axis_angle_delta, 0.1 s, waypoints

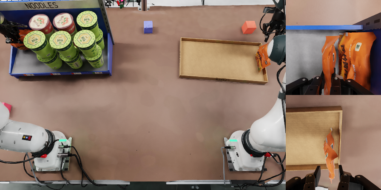R 576 -727 153, -57 5 -82, -10 -99 1, 40. L 573 745 172, 7 0 -100, 100 2 7, 15. Camera -91 13 1034, 35 1 -94, 0 -100 -1

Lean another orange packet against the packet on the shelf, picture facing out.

right position: -2.0 0.0 -2.0; rotation: 0.95 -0.15 -0.28 0.7; gripper: 4.0
left position: -0.2 -0.2 0.0; rotation: -0.85 0.52 0.12 0.2; gripper: 4.2
